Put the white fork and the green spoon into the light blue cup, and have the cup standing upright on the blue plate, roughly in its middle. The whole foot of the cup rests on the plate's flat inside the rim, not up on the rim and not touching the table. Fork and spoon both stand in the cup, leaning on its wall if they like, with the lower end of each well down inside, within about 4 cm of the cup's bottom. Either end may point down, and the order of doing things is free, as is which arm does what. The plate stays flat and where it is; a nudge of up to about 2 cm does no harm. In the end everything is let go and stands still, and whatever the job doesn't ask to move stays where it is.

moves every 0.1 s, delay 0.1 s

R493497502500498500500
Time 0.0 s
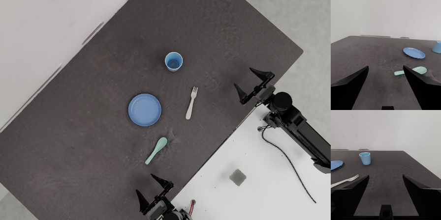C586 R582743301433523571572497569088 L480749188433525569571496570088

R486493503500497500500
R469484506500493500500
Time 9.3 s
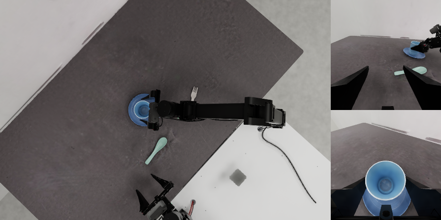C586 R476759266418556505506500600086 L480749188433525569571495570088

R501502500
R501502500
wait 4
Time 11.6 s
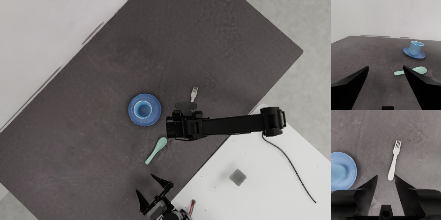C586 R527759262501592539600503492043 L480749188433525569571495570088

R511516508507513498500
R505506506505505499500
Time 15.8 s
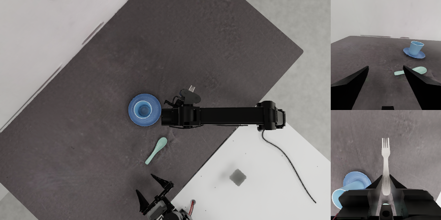C586 R521748267498598522585513450018 L480749188433525569571495570088

R471454494469527526490
R466453494468524527490
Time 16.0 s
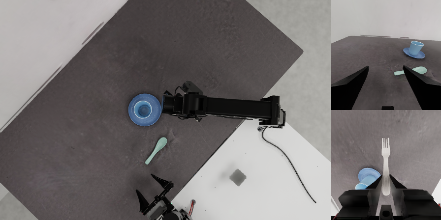C586 R517742267488599509575515436018 L480749188433525569571495570088

R462453495467520527490
R459453495467517527490
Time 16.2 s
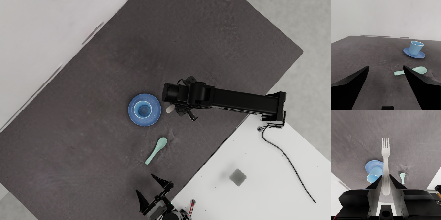C586 R509733266469594488558510419018 L480749188433525569571495570088

R456453495466512527490
R453453495466508527490
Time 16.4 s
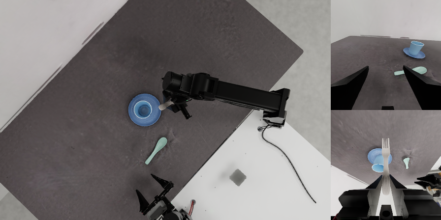C586 R500726266452584474548501412018 L480749188433525569571495570088

R450460495469502524490
R448468495472498520490
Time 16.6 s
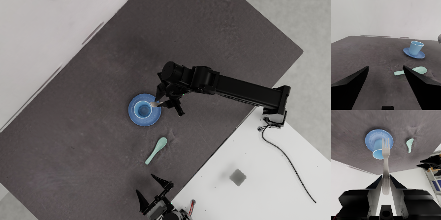C586 R491719267437568461545491411018 L480749188433525569571495570088

R458487495480496514490
R469500495487496509490
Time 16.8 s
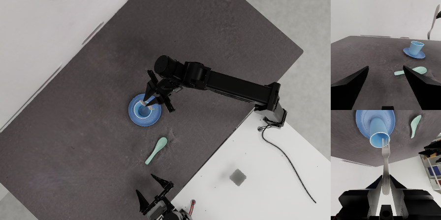C586 R481716267431554451547482414018 L480749188433525569571495570088

R484505496494497505490
R494505496497498503490
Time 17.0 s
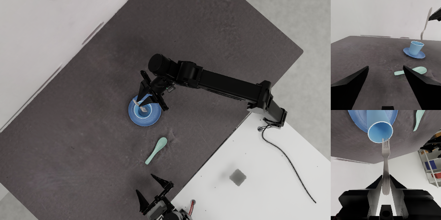C586 R476719266430547446549478416018 L480749188433525569571495570088

R499497496498499503490
R499493497
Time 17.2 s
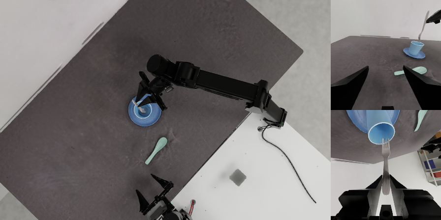C586 R475721266430546445550477417018 L480749188433525569571495570088

R500490497
R500490497
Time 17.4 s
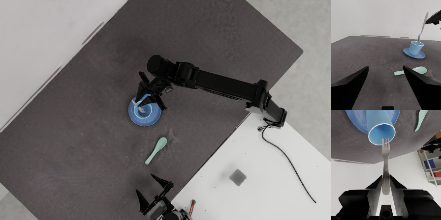C586 R475722266430546445550477417018 L480749188433525569571495570088

R501490497
R501490496
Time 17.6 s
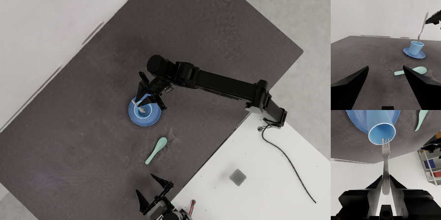C586 R475722266430545445550477417018 L480749188433525569571495570088

R501491497
R500493498
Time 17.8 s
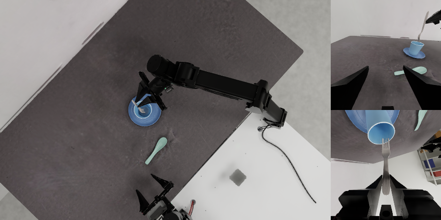C586 R475721266430545445550477417018 L480749188433525569571495570088

R500495498
R500498498
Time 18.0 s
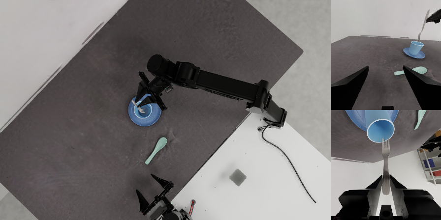C586 R475720266429544445551477417018 L480749188433525569571495570088

hold
hold
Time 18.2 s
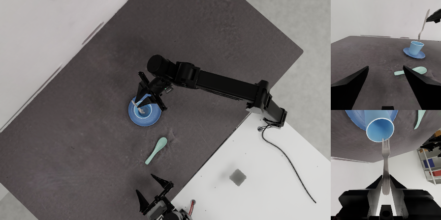C586 R475719266429544445551477417018 L480749188433525569571495570088

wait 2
R500509500
R500518501
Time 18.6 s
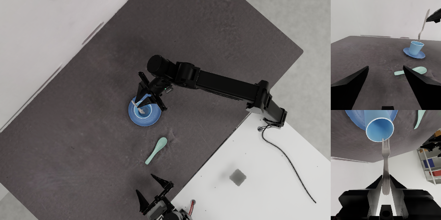C586 R475720265429544445551477417018 L480749188433525569571495570088

R499532501
R499539501
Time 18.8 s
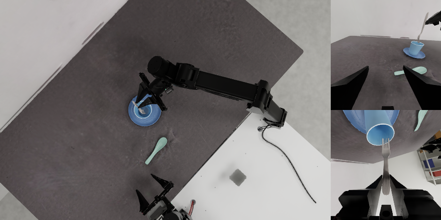C586 R475724265430544444551477417018 L480749188433525569571495570088

R498539502
R497537502
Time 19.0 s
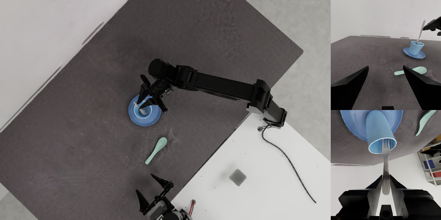C586 R476731265430545444551476417018 L480749188433525569571495570088

R497529502
R498522502
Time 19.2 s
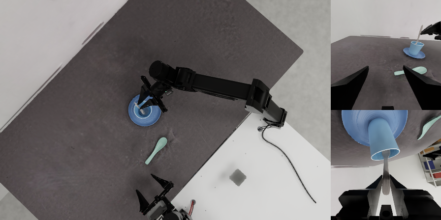C586 R475737265430544444551477417018 L480749188433525569571495570088

R498512502501500501520
R499508502501500500520
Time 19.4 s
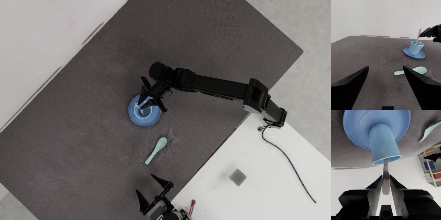C586 R475740265429544445551477417019 L480749188433525569571495570088

R500507501500500500515
R500507502
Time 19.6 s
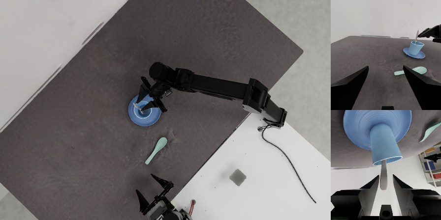C586 R475740265429544445551478417035 L480749188433525569571495570088

R500506502
R499505502
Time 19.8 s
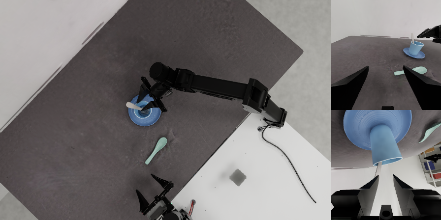C586 R475741265429544445551478417036 L480749188433525569571495570088

R499505501
R500503500
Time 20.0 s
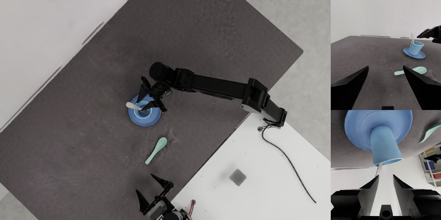C586 R475741266429544445551477417036 L480749188433525569571495570088

hold
hold
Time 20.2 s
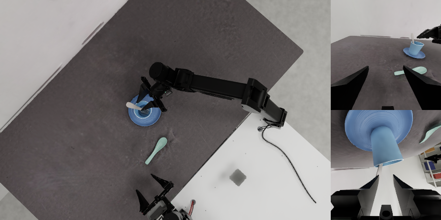C586 R475742266429544445551477417036 L480749188433525569571495570088

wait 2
R506496504500501500500 L501498506497503500500
R512491508500503500500 L502496512493506501500
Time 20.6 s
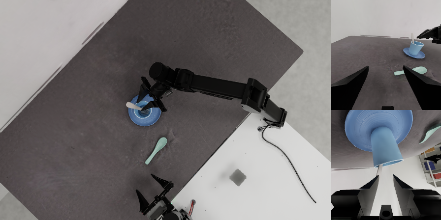C586 R475742266429544445551477417036 L480749188433525569571495570088

R531483516508503504507 L502492519481515503482
R546479522516503509507 L502489524471522505482
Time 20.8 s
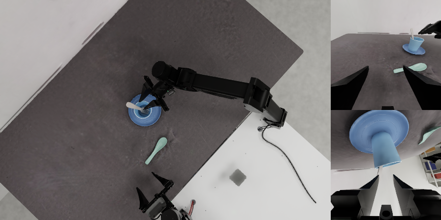C586 R477742267429545445550476416036 L481751190435531570573498568088

R551482524531499515517 L503494526466531504475
R549486522542495519514 L504501524463536502483
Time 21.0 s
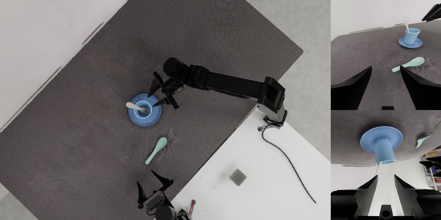C586 R489738272426546452549490414045 L481749195447547571584515553068

R546489519549492518518 L506509522466542498476
R544490520552490517512 L507512521470545496484
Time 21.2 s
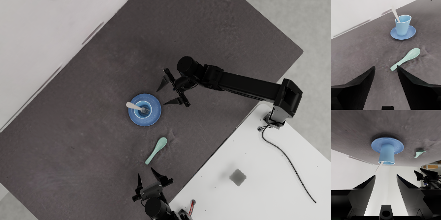C586 R499736275422550462552517416058 L481749200463564568593524528052

R544490521553489513518 L510516519477547492492
R545491521554488511513 L511517518483548488500
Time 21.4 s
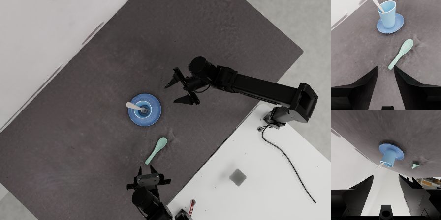C586 R508735278419552472554547430069 L481752204484577562597523497041

R546491520555487507515 L512519514491544486500
R547492520555487504510 L513518511498539485500
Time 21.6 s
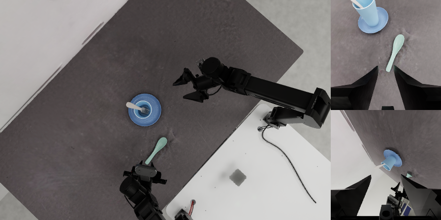C586 R517733281418554483555569454080 L482756208507584554594513467040

R547492520555487500505 L512516508502527488500
R548493521554487496500 L510515506503517492500
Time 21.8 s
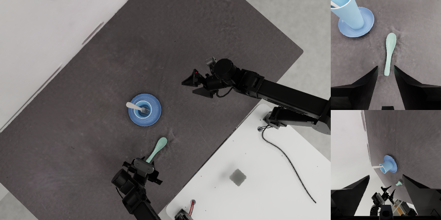C586 R526732285417556495556581483086 L483760210525584548585505447040

R549492521553487492500 L507507503502509495500
R550492521552488490500 L504500502501504497500
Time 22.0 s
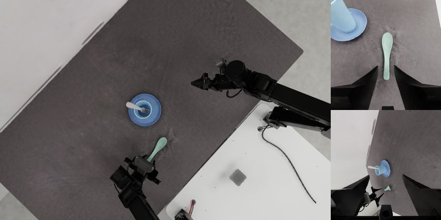C586 R535731289419558507558580514086 L484763211533582547580503440040

R550491520542493489500 L503497502501501497500
R551490521533498489500 L504498501501500497500
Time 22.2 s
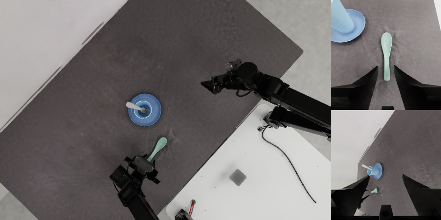C586 R545730292421559519561568541086 L484763211533582546579503438040

R540492516520502492500 L504498501
R528495511510504495500 L503498501
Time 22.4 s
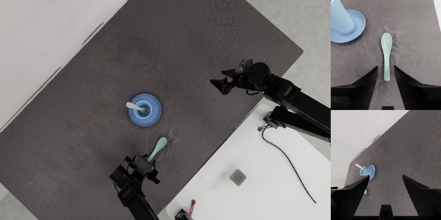C586 R554728296425559529564556552086 L484763212534582547579503438040

R514497506504503498500 L503499500
R506497503503501499500
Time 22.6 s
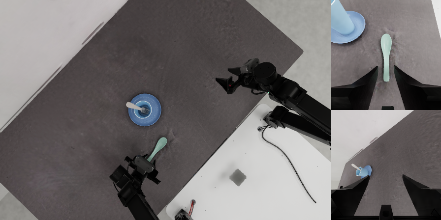C586 R558728298427560533567553553086 L485763212535581547579502438040

R502497501
R502496501
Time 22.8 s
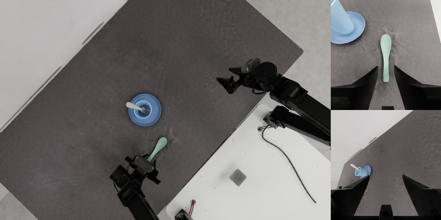C586 R559728298428560533567552553086 L485763212535581547579502438040

R502496501
R502496501
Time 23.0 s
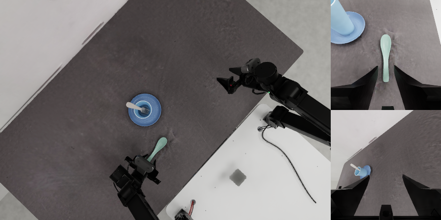C586 R559728298428560533567552553086 L485763212535581547579502438040

R501497502
R501498501
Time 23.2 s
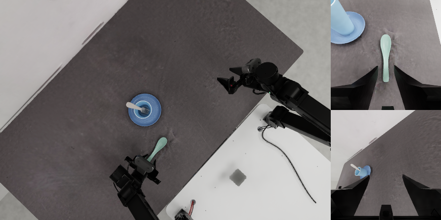C586 R559727298428560534567551553086 L485763212535581547579502438040

hold
hold
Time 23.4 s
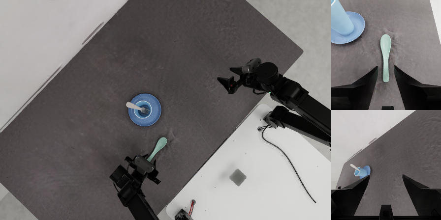C586 R559727298428560534567551553086 L485763212535581547579502438040

hold
hold
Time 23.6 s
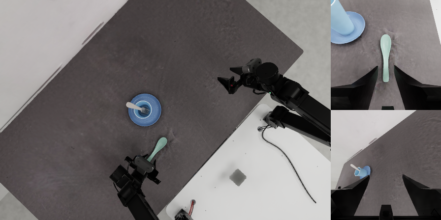C586 R559727298428560534567551553086 L485763212535581547579501438040

L500505501
L501510502
L501516504
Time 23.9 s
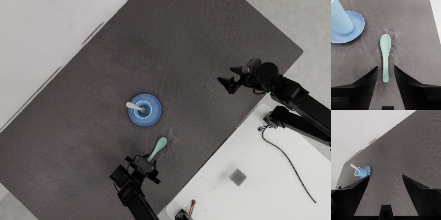C586 R559727298428560534567551554086 L486764211536581547579500439040

L501519506
L501515505
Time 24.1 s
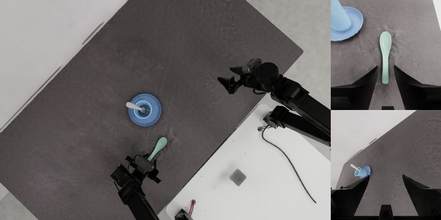C586 R559727298428560535567551554086 L486767212536581547579500439040

L501509504
L500504503500500501460
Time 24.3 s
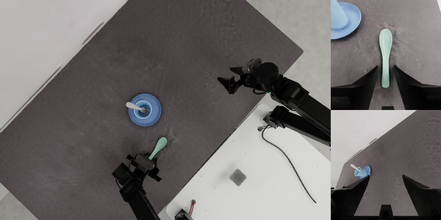C586 R559727298428560535567551554086 L486770213536581547579500439040

L500503502500500501460
L499502501500500501476
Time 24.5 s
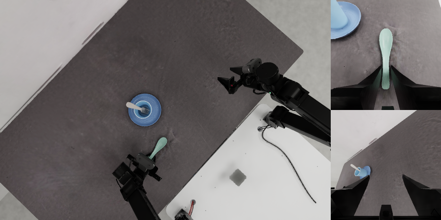C586 R559727298428560535567551554086 L486771213536581547579500439020

L499501501500500501486
L499501501500500501486
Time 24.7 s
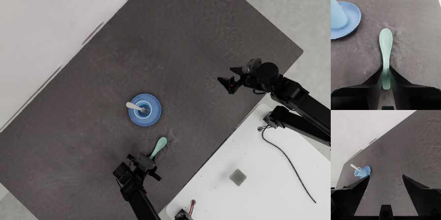C586 R559727298428560535567551554086 L486771213536581547579500439015

L499501500500500501486
L499491500
L499480501
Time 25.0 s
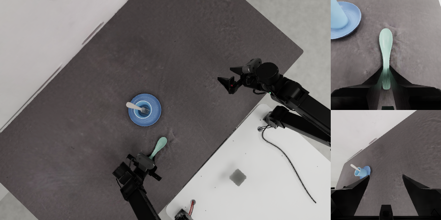C586 R559727298428560535567551554086 L486771213536580547579500439015

L499459504499502501490
L500445506498504502490
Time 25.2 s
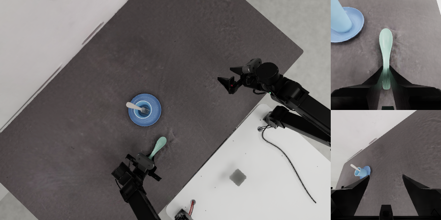C586 R559727298428560535567551554086 L486765214535581548579502439015

L501440509491510511490
L501444511484516519490
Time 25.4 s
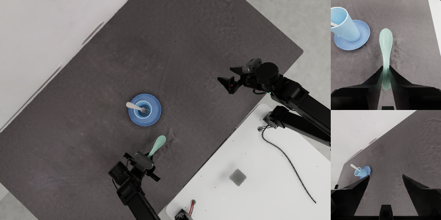C586 R559727298428560535567551554086 L485754217533583546577504436015

L499452513480519527490
L497460513478520532490
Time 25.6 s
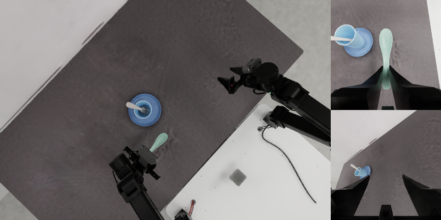C586 R559727298428560535567551554086 L484742221524591535568509427015

L494463516480519535490
L492463519482519537490
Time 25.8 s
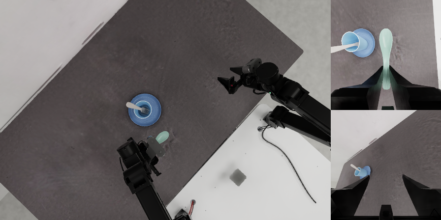C586 R559727298428560535567551554086 L484734226508597521555514418015

L489464524485517539490
L489466527487515539490
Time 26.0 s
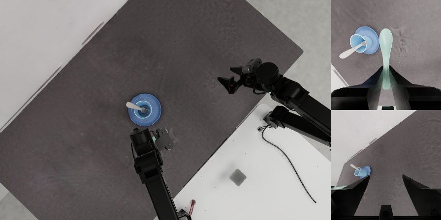C586 R559727298428560535567551554086 L483726231486598512541517410015

L487469532490512540490
L486472536491511541490
